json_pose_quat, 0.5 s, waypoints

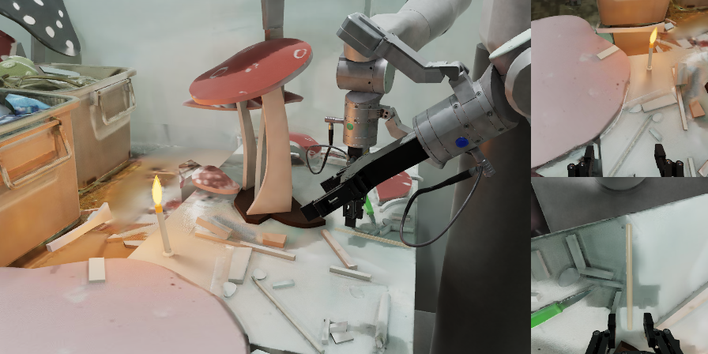R 228 -53 41, 0 0 -100, 23 97 0, 32. L 246 230 200, 79 -11 -61, -14 -99 0, 70. Camera 171 767 447, 24 -89 -38, -97 -26 0
{"right": {"position": [0.228, -0.053, 0.041], "rotation": [0.002, -0.117, -0.993, -0.001], "gripper": 0.032}, "left": {"position": [0.246, 0.230, 0.200], "rotation": [0.030, 0.894, -0.063, 0.442], "gripper": 0.070}}

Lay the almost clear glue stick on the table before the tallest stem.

{"right": {"position": [0.241, -0.054, 0.012], "rotation": [0.003, -0.113, -0.994, -0.003], "gripper": 0.015}}
